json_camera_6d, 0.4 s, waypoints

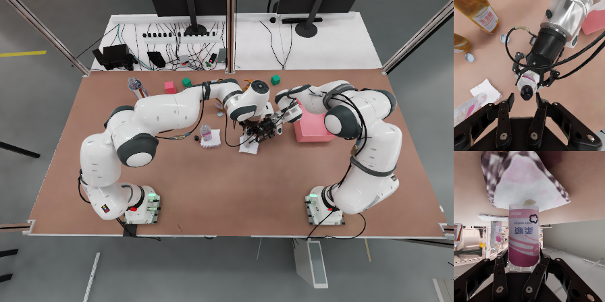R 121 -79 1027, -85 53 -1, 51 80 -31, 65. L 123 -110 953, 1 36 93, 83 52 -21, 55. Camera 1051, -1 -36 -93
{"right": {"position": [0.121, -0.079, 1.027], "rotation": [0.160, 0.266, 0.951, 0.509, 0.803, -0.310], "gripper": 0.065}, "left": {"position": [0.123, -0.110, 0.953], "rotation": [0.559, -0.775, 0.295, 0.829, 0.519, -0.207], "gripper": 0.055}}

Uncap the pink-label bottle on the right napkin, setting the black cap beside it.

{"right": {"position": [0.123, -0.078, 1.035], "rotation": [0.158, 0.268, 0.950, 0.513, 0.800, -0.311], "gripper": 0.025}, "left": {"position": [0.130, -0.107, 0.971], "rotation": [0.556, -0.778, 0.291, 0.831, 0.514, -0.212], "gripper": 0.055}}
